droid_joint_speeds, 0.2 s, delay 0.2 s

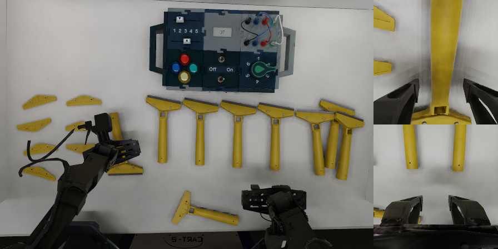R joints 21 -8 58 -1 42 -157, 192 -214 113, -1 0 -100, -2 -100 0, 44. L joints -17 24 42 0 24 -30, 286 200 19, 0 -1 -100, 20 -98 1, 55. Camera 431 -9 875, -8 1 -100, 0 -100 -1

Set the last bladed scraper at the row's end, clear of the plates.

[0.00, 0.00, 0.00, 0.00, 0.00, 0.00, 0.38, 0.00, 0.00, 0.00, 0.00, 0.00, 0.03, 0.83]
